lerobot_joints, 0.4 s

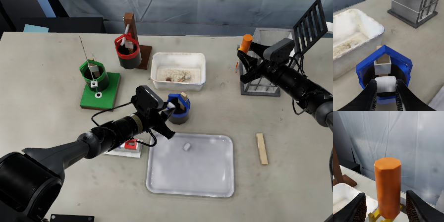R joints -3 111 -64 -60 -48 43, 505 -180 215, 78 60 -18, 61 -79 0, 41. L joints -30 103 -44 35 -26 -24, 370 38 109, 62 -60 -50, -70 -71 0, 20. Camera -3 4 850, 44 5 -90, 5 -100 -3
{"right_j1.pos": -2.7, "right_j2.pos": 111.1, "right_j3.pos": -63.7, "right_j4.pos": -60.3, "right_j5.pos": -48.2, "right_j6.pos": 43.4, "right_grip.pos": 41, "left_j1.pos": -29.7, "left_j2.pos": 103.0, "left_j3.pos": -43.8, "left_j4.pos": 34.7, "left_j5.pos": -26.4, "left_j6.pos": -24.4, "left_grip.pos": 20}

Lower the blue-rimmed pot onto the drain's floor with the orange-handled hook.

{"right_j1.pos": -1.3, "right_j2.pos": 112.9, "right_j3.pos": -67.5, "right_j4.pos": -58.3, "right_j5.pos": -47.5, "right_j6.pos": 43.2, "right_grip.pos": 0, "left_j1.pos": -30.3, "left_j2.pos": 109.8, "left_j3.pos": -49.6, "left_j4.pos": 33.9, "left_j5.pos": -27.2, "left_j6.pos": -23.4, "left_grip.pos": 15}
